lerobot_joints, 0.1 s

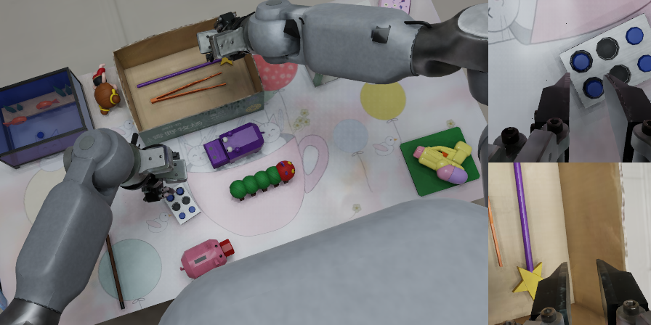R joints -2 61 -66 67 13 -23 -18, 615 -64 143, 46 27 -84, 87 2 49, 20. L joints 45 -61 14 -85 36 17 70, 346 114 78, -6 -26 -96, -98 18 1, 21. Camera 99 33 1221, 21 -7 -97, -31 -95 0
{"right_j1.pos": -2.5, "right_j2.pos": 61.4, "right_j3.pos": -65.7, "right_j4.pos": 66.8, "right_j5.pos": 13.1, "right_j6.pos": -23.1, "right_j7.pos": -17.6, "right_grip.pos": 22, "left_j1.pos": 45.2, "left_j2.pos": -60.9, "left_j3.pos": 14.4, "left_j4.pos": -85.0, "left_j5.pos": 35.8, "left_j6.pos": 16.9, "left_j7.pos": 70.0, "left_grip.pos": 24}

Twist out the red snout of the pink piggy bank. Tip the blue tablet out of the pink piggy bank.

{"right_j1.pos": -2.5, "right_j2.pos": 61.4, "right_j3.pos": -65.7, "right_j4.pos": 66.8, "right_j5.pos": 13.1, "right_j6.pos": -23.1, "right_j7.pos": -17.6, "right_grip.pos": 22, "left_j1.pos": 45.2, "left_j2.pos": -60.9, "left_j3.pos": 14.4, "left_j4.pos": -85.1, "left_j5.pos": 35.8, "left_j6.pos": 17.0, "left_j7.pos": 70.0, "left_grip.pos": 27}
